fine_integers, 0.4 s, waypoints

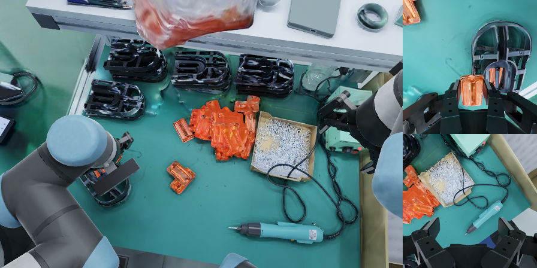R 329 -230 309, -3 0 -100, -64 -76 2, 85. L 295 235 101, 15 14 -98, -72 70 -1, 33. Camera 148 -7 787, 33 5 -94, 16 -99 0
32858,-23013,30924,29401,-10749,-383,8497,29480,23538,10089,-11463,27101,1076,3255

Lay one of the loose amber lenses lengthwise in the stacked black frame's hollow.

32858,-23013,30922,29400,-10749,-383,8499,26586,28220,9645,-12696,26703,1200,18
